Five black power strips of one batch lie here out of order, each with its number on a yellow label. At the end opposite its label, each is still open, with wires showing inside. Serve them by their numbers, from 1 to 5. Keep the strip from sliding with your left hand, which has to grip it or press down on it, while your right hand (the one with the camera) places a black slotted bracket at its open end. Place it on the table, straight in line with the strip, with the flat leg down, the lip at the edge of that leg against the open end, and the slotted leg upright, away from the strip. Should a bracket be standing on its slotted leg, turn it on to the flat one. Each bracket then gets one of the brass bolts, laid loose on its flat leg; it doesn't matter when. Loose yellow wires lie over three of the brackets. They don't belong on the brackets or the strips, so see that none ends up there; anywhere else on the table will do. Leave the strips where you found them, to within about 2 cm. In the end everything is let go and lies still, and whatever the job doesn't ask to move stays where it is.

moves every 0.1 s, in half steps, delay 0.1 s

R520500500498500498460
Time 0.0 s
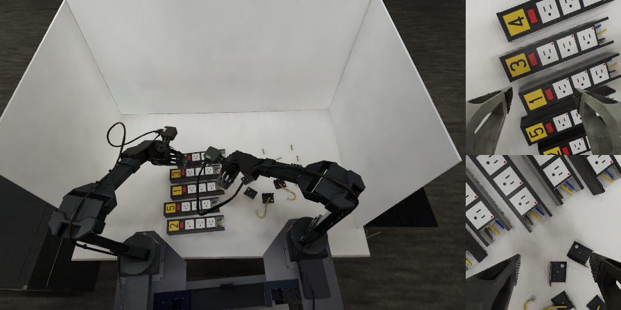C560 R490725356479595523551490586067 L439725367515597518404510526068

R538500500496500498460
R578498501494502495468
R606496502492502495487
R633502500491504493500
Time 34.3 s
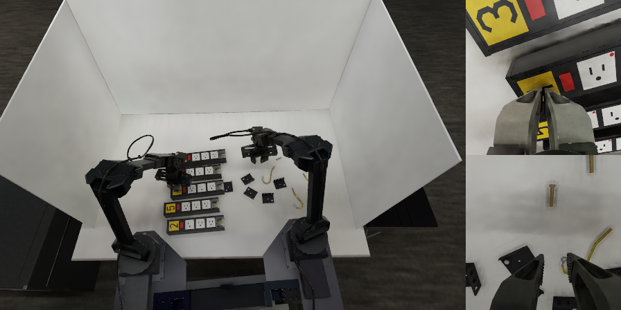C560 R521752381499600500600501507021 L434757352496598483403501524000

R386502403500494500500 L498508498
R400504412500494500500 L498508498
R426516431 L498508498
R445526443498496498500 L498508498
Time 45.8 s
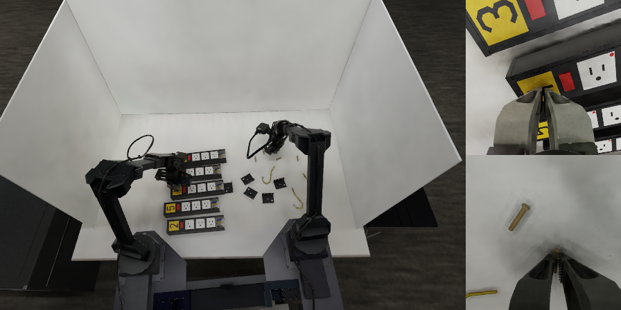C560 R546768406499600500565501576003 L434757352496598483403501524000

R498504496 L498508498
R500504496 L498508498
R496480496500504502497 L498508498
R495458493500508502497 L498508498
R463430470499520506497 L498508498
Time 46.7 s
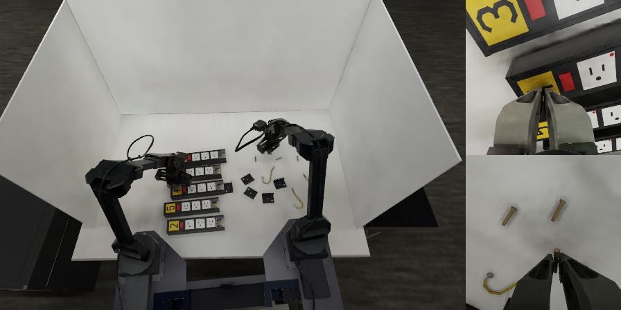C560 R535756397495600498580506560003 L434757352496598483403501524000

R367480393497536510497 L498508498
R371486394497536510497 L498508498
R373490394497536510497 L498508498
R381494399495534510497 L498508498
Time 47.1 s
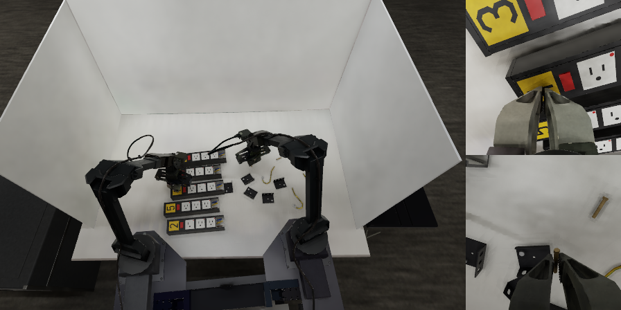C560 R512754379489599497591511539003 L434757352496598483403501524000

R388498403495532510497 L498510496
R407510419497528508497 L498508498
R422522432497524508497 L498510496
R452538453497518506497 L498508498
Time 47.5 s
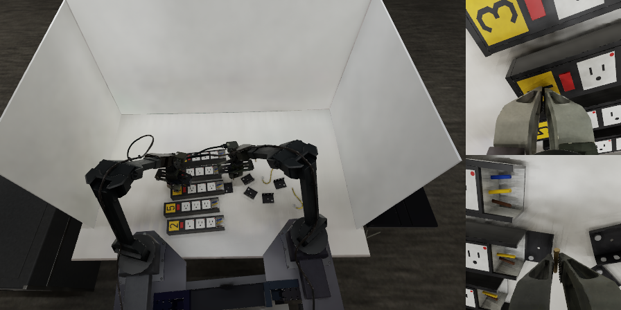C560 R493755365484599498597516519003 L434757352496598483403501524000

R475552468496514504497 L498510496
R494546481496510500497 L498510496
R503536486 L498510496
R505520486 L498510496
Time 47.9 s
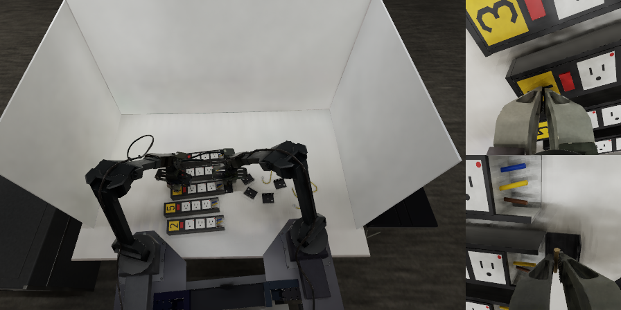C560 R488762361481598498598519511003 L434757352496598483403501524000

R503510488 L498508498
R503506488 L498508498
R503506488 L498508498
R503504488 L498508498
R503504488 L498508498
R503504490 L498508498
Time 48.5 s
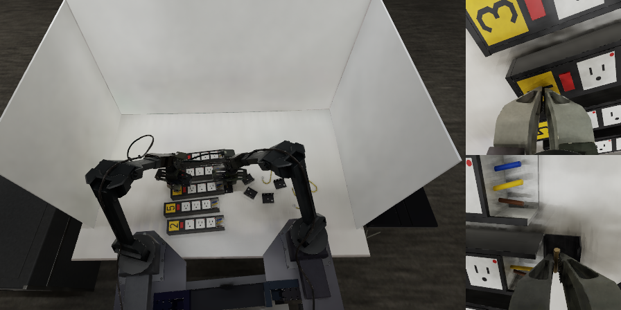C560 R488763361481598498598519510003 L434757352496598483403501524000

R503504494 L500508498
L498508498
L500508498
L498508498
L498508498
L498510498
L498508498
R502514498 L498508498
R502528498 L498508498
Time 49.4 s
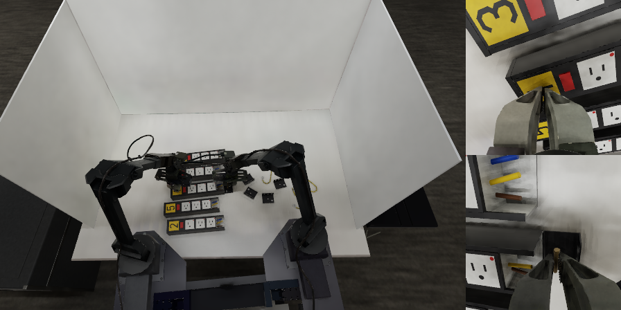C560 R488764360482598497598518510003 L434757352496598483403501524000

R502524498 L500508498
R502512500 L498510496
L498510498
L498508498
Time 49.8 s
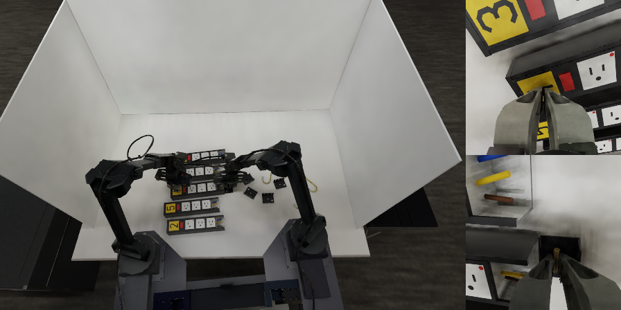C560 R489767360482598497598518510003 L434757352496598483403501524000

L498508498
L498510496
R500500502500498500514 L498508498
R500500502500500500506 L498508498
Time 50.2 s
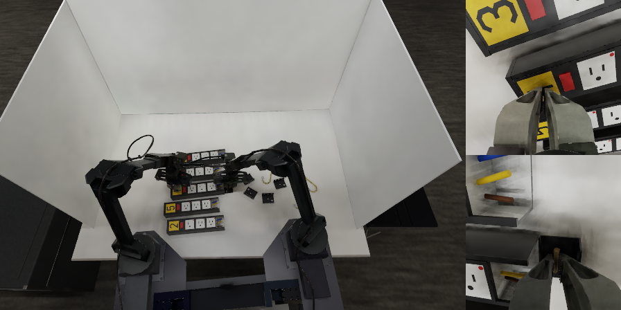C560 R488767360482598497598518510004 L434757352496598483403501524000

R498482504504492502500 L500508498
R499466508506486503500 L498510496
R522442504512460499500 L498488496
R546424500516438496500 L498466498
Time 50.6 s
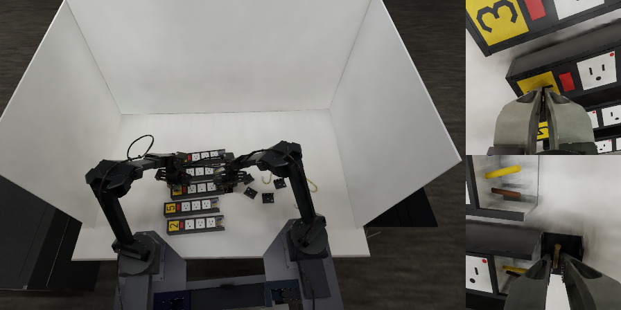C560 R489765359482598497597518519008 L434757352496598483403501524000

R579432491517422492514 L500444458492510503500
R602448487515416489514 L503432424489520505500
R616468483511414489508 L505454380483528506500
R616480481509416489500 L504478354479530508500
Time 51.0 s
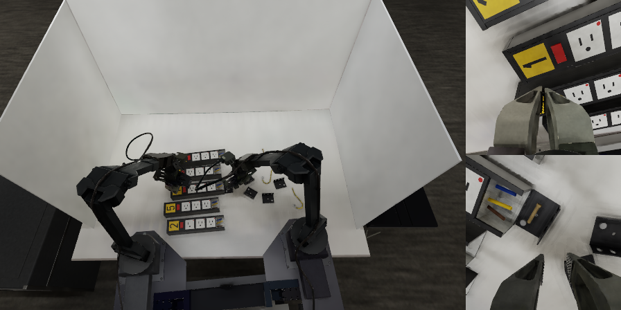C560 R502756356488599498575511565021 L435749344493598479405500531000

R614488482509418489500 L501494357479528508500
R610492484509420491500 L500498365481524506500
R598494485507428493500 L498516393483520506500
R588496486505438492500 L496534415486516505500
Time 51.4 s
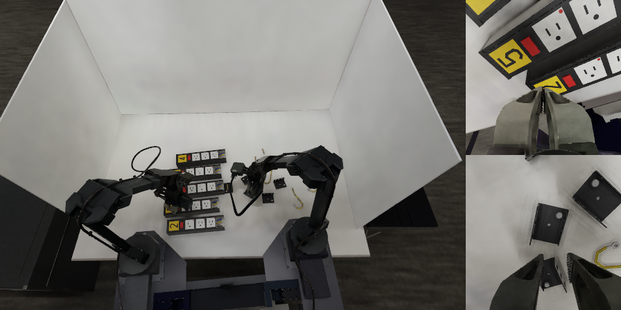C560 R521754352495600498530504595021 L437748322485595471411500546000

R567500490503452492500 L493546447490508503500
R555504493503460494500 L491552469492502503500
R533510495502476496500 L492540481494500503500
R516514499500490498500 L492528483
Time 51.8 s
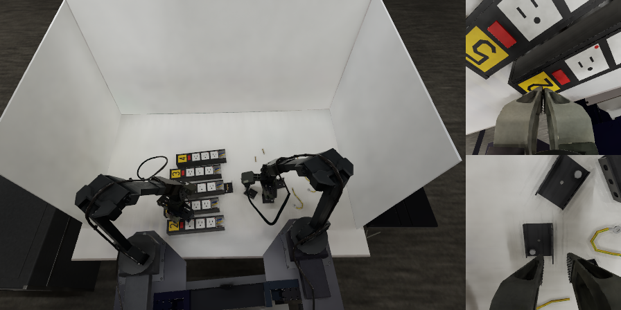C560 R532755350499600498499502600021 L437755315483593469414501551000

R506512499 L491516485
R504508498 L491508485
R504506496 L492504483
R504504496 L490502483
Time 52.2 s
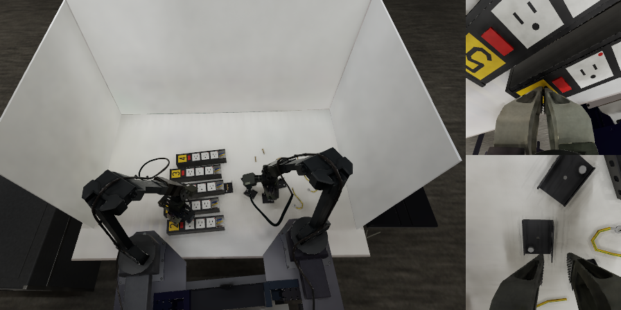C560 R533756350499600499495501600021 L437757315482593468414501551000

R504504498 L491504485
R504504498 L490502483
R504504498 L493502487
L493502489
L495502489
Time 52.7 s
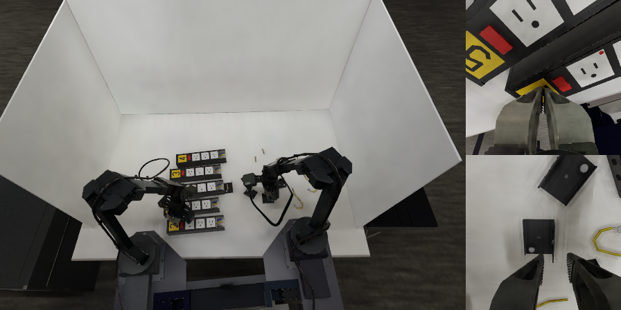C560 R533756350500600498496501600021 L437757315482593468414501551000

L495502489
L493502489
R498516500 L493502489
R498532500 L495504489
R500542502 L495504491
R498544502 L493504489
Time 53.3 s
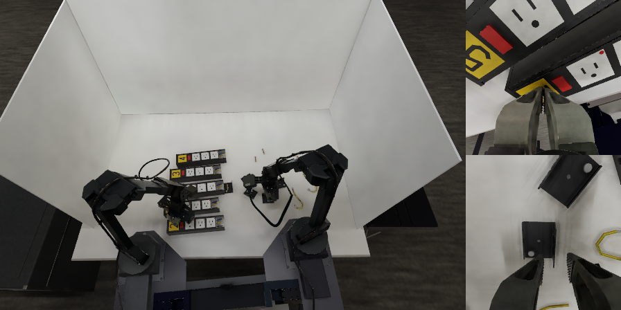C560 R533760350500600498495502600021 L437757315482593468414501551000

R498534502 L495504491
R500524502 L493504489
R498510504 L493504489
R500504504 L495504489
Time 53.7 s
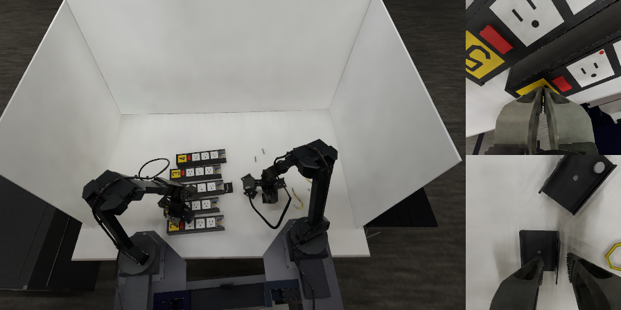C560 R534766349500600498495502600021 L437757315482593468414501551000

R498500504 L495504491
R498500504 L495504491
R498500504 L493504489
R498500504 L493504489
R498498504502502502479 L495504491
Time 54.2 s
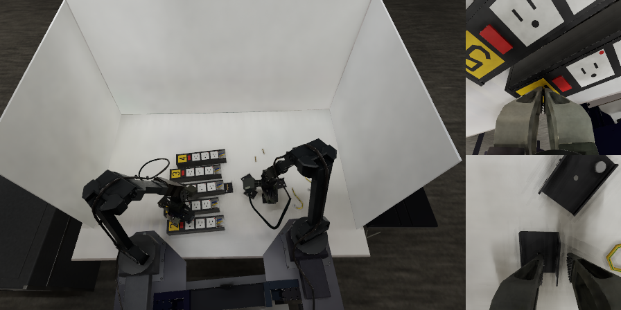C560 R534766349500600498496502600021 L437757315482593468414501551000

R498498504502502502479 L493504489
R500498502502500500491 L495504491
L495504489
L493504489
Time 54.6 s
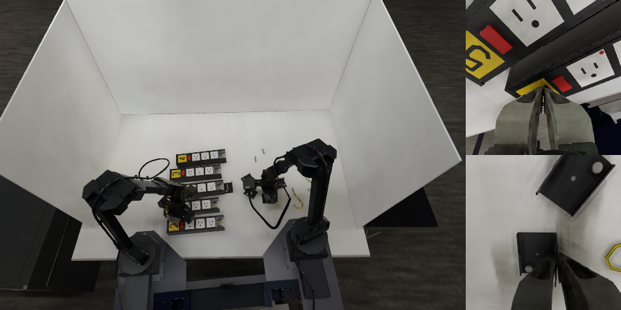C560 R534766350500600498496502600001 L437757315482593468414501551000

L493504489
R498480500500510500499 L493504489
R496462498500518500499 L495504489
R478446476500544500499 L493504489
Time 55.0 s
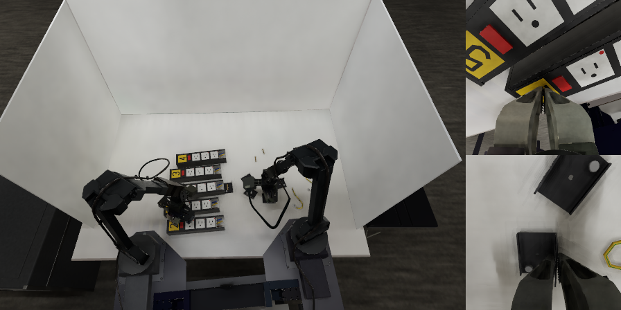C560 R534765350500600499498501600001 L437757315482593468414501551000

R456440454500566500499 L495504491
R434454428500578500500 L495504489
R424470413500582500500 L493504489
R422488408500584500500 L493504489
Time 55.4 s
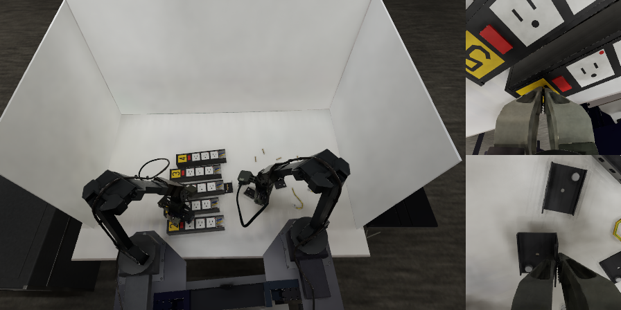C560 R526756343500600499544501590001 L437757315482593468414501551000

R422496410500582500500 L495504489
R425506419500576500500 L493504489
R431512425498570500500 L495504491
R435520442500562500500 L493504489
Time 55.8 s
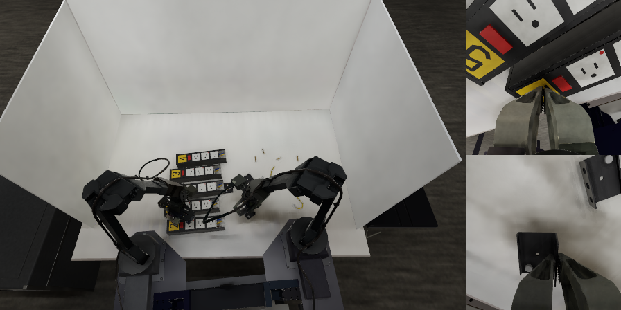C560 R513755328501600500584500554001 L437757315482593468414501551000

R434524456500556502500 L493504489
R443530469500546502500 L493504489
R448534479502540502500 L495504489
R459532488502530500500 L495504491
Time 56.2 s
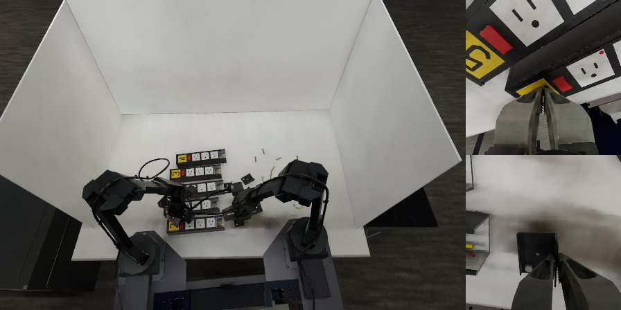C560 R504759321501600500598499520001 L437757315482593468414501551000

R462530494502518500500 L495504491
R472524497500508500500 L495504489
R476518498 L495504491
R482508498 L493504489
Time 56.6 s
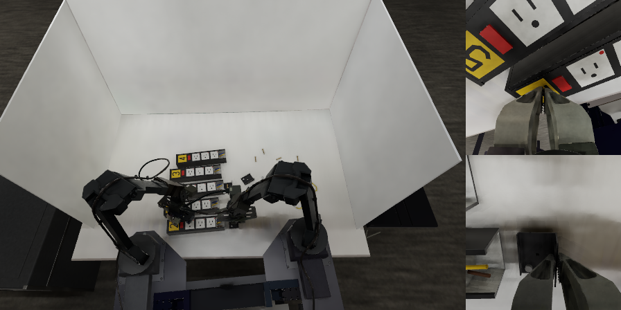C560 R500764320502600500600498508001 L437757315482593468414501551000

R488504499 L495504491
R490502499 L493504489
R492500499 L495504491
R490500499 L493504489
R492500499 L493504489
R494502499 L495504491
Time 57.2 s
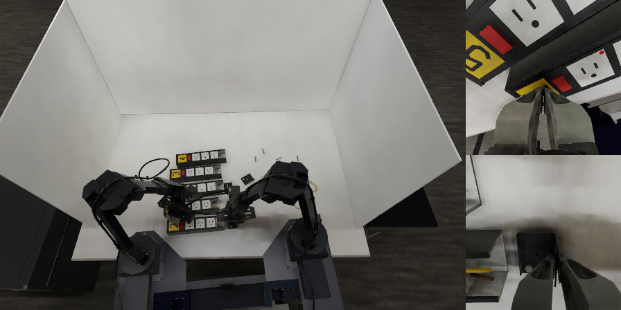C560 R499765320501600500600499508001 L437757315482593468414501551000

R494500499 L495504491
L495504491
L493504489
L493504489
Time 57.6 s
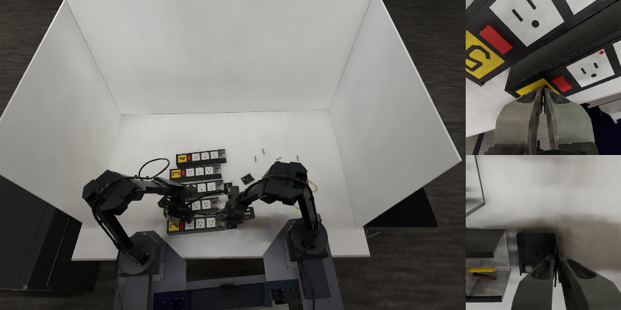C560 R498765319501600500600499508001 L437757315482593468414501551000

L493504489
L495504491
R498506500 L495504489
R498512498 L495504491
R496510498 L495504491
R496504498 L493504489
R490502499500500502514 L495504489
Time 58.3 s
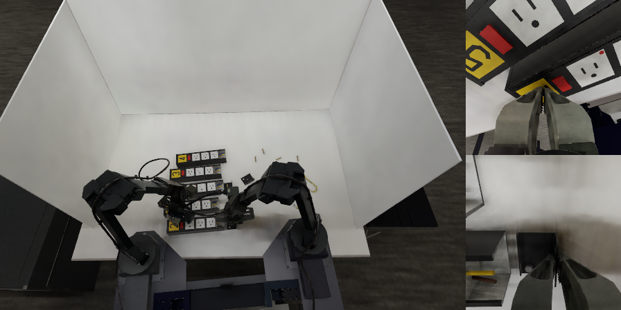C560 R498766319501600500600499508001 L437757315482593468414501551000

R484502499500498502507 L495504491
R480500496 L495504489
R480500498 L495504489
R488500499 L495504491
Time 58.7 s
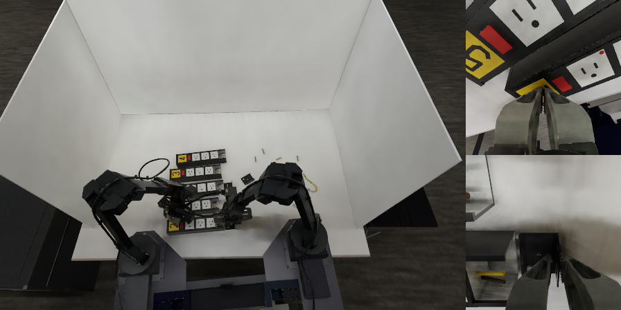C560 R495766319501600500600499509006 L437757315482593468414501551000

R494500499 L495504491
R494500499502500500516 L493504489
R496500500502500500516 L493504489
R500478500500500500509 L495504489
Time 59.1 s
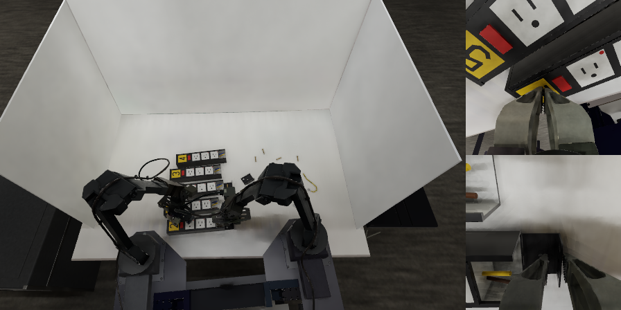C560 R494766319501600500600499509016 L437757315482593468414501551000

R504456504 L495504489
R529428535 L493504489
R559418562 L495504491
R596438593500508500500 L495504491
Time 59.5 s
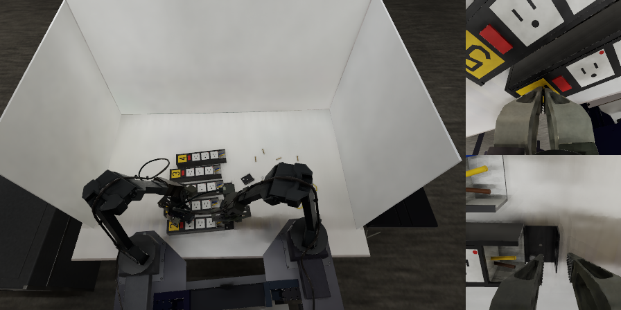C560 R496758321501600500599499511021 L437757315482593468414501551000

R617462607500508500500 L495504491
R628482612500508498500 L493504489
R628492612500508500500 L493504489
R628498610498506498500 L495504489
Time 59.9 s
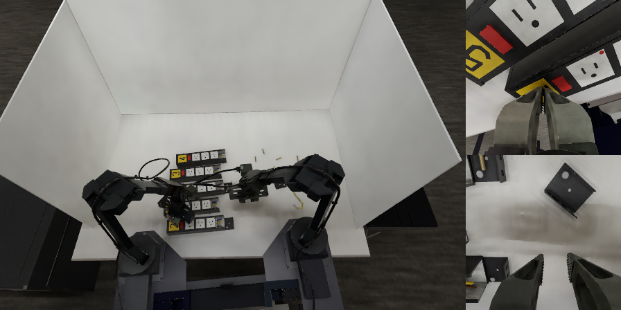C560 R514752340500600500600500509021 L437757315482593468414501551000

R629500608498508498500 L495504489
R622498612500508500500 L493504489
R620500616500506500500 L495504491
R620500616 L493504489
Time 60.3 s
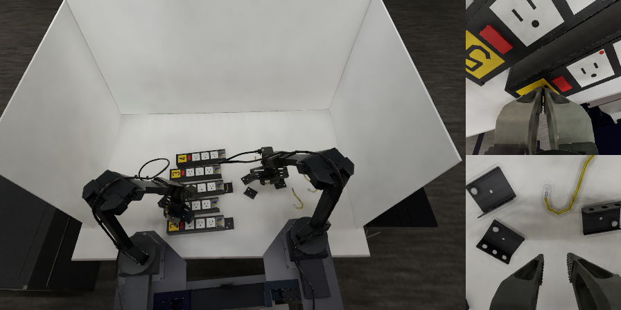C560 R535752360500600500600500507021 L437757315482593468414501551000

R620500616500506500500 L495504491
R618500613500508500500 L495504489
R616500613500506500500 L495504489
R603504600 L493504489
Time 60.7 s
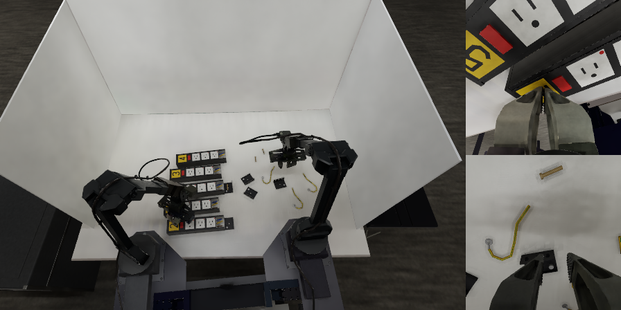C560 R555752379500600499600500505021 L437757315482593468414501551000

R594506589502506500500 L493504489
R570518567 L493504489
R555526553 L495504489
R531526535 L495504491
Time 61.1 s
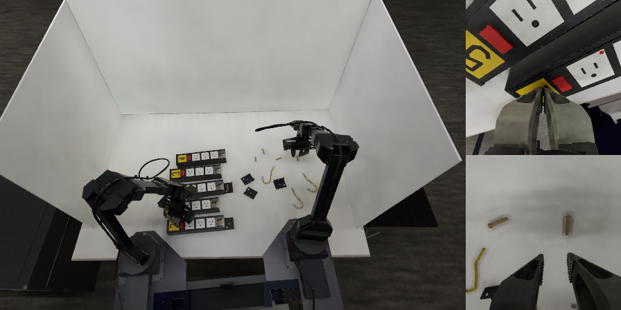C560 R569754392500600499600500503021 L437757315482593468414501551000

R518520520 L495504491
R509508511 L495504489
R507500509 L495504491
R507494509 L495504491
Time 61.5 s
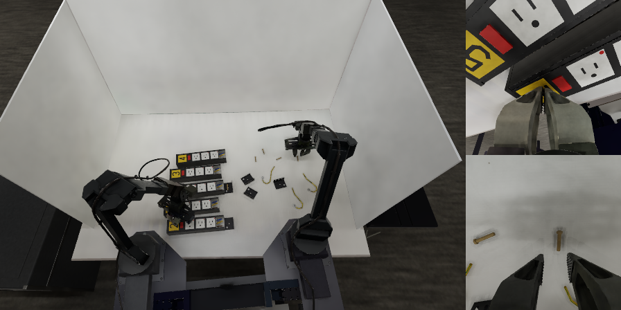C560 R572759396499600498600501503021 L437757315482593468414501551000

R507494507 L495504489
R507494507 L493504489
R507494507 L495504491
R506494505 L495504489
R506494503 L495504489
R502494502 L495504489
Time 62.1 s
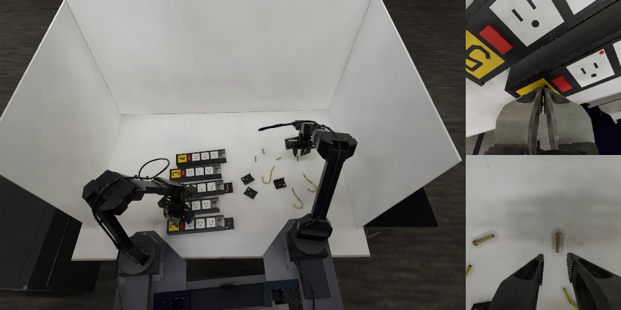C560 R572759396499600499600501503021 L437757315482593468414501551000

R500496502 L495504489
R500494504 L495504491
R500496502 L495504489
L493504489
R500496502 L495504491
L495504491
L495504491
L493504489
L495504491
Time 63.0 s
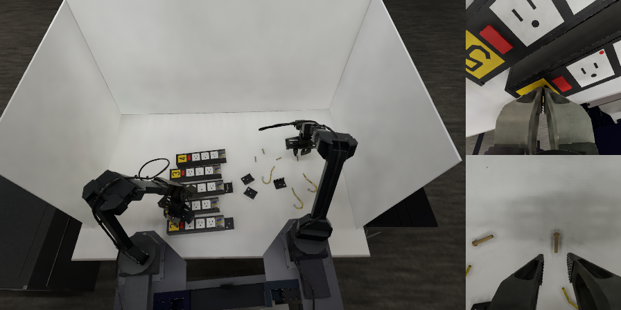C560 R572759397499600500600501502021 L437757315482593468414501551000

L495504489
L495504491
L495504489
R504518496 L493504489
R508534497 L495504489
R507552493498498502500 L495504491
R505564488 L495504489
R499556486494498501500 L495504489
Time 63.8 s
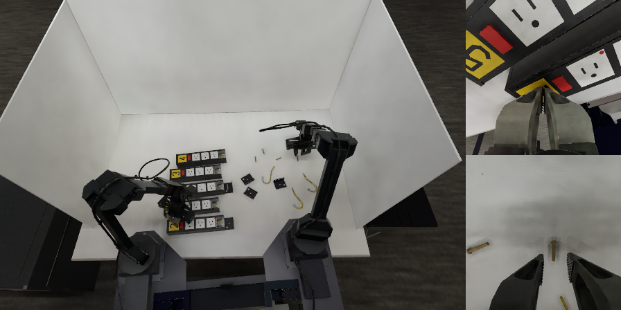C560 R573762398499600502600501503021 L437757315482593468414501551000

R499544488 L495504491
R499530490 L495504491
R499522490 L493504489
R497518490 L493504489
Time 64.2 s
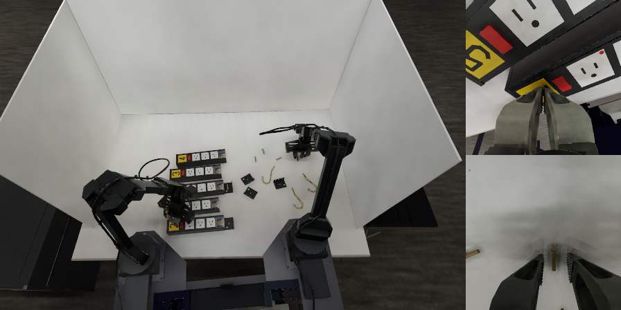C560 R574767397499600501600501503021 L437757315482593468414501551000

R499518490 L495504491
R499518490 L495504489
R499518490 L495504491
R499512494496500500479 L495504491
R498508496498500500479 L493504489
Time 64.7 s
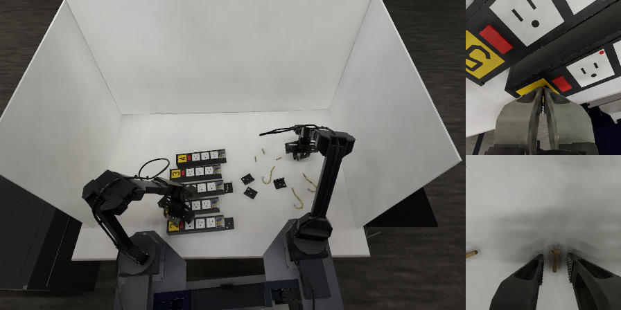C560 R573768397499600500600501503021 L437757315482593468414501551000

R498506498498500500491 L495504491
R494506497 L495504491
R494506495 L495504489
R496504496 L495504491
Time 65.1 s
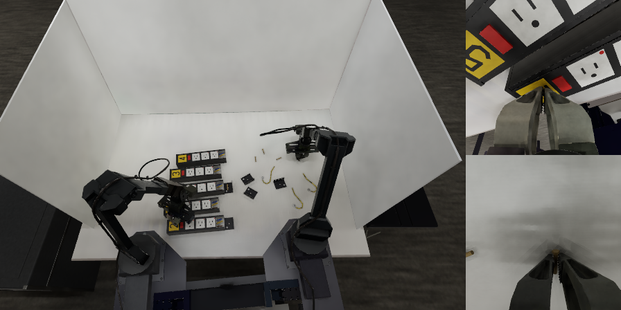C560 R574768397499600500600501503003 L437757315482593468414501551000

R492482495 L495504491
R491458493 L495504489
R463430470500498504498 L495504491
R438404452501498506498 L495504491
R405420421501498506498 L495504491
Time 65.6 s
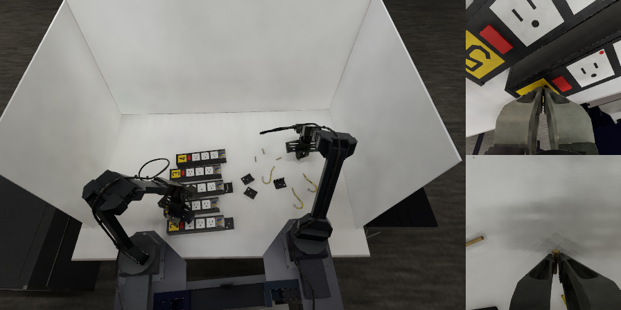C560 R572762394498600499600502503003 L437757315482593468414501551000

R385444399499498508498 L495504491
R376470388499496508498 L495504491
R376484384499496508498 L493504489
R378492382499498506498 L495504491
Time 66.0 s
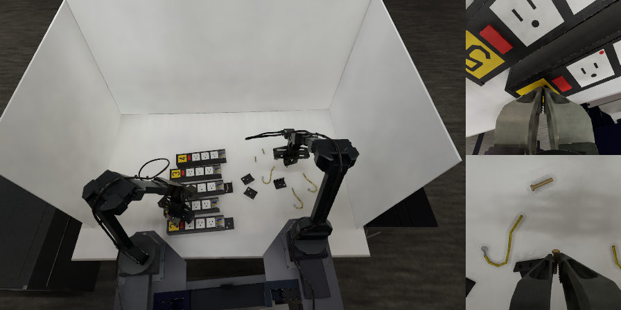C560 R553753378494600499600506504003 L437757315482593468414501551000

R378496382499498506498 L493504489
R380498382499496506498 L495504491
R383498381499496508498 L495504491
R385500379497496508498 L495504491
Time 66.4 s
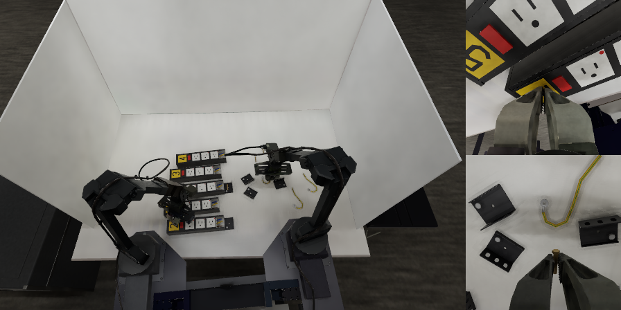C560 R532752359490600499599510505003 L437757315482593468414501551000

R385502377497496506498 L493504489
R387504377497496506498 L495504491
R389502379499494506498 L495504491
R398506386497496506498 L493504489
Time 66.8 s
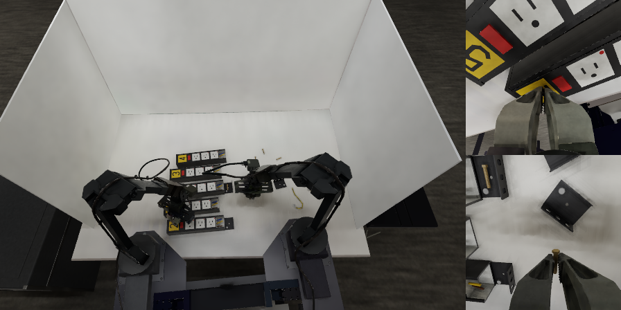C560 R510751340486599499599514506003 L437757315482593468414501551000

R406514393498494504498 L493504489
R426532413498496502498 L493504489
R434542430500496504498 L493504489
R458550456 L495504489
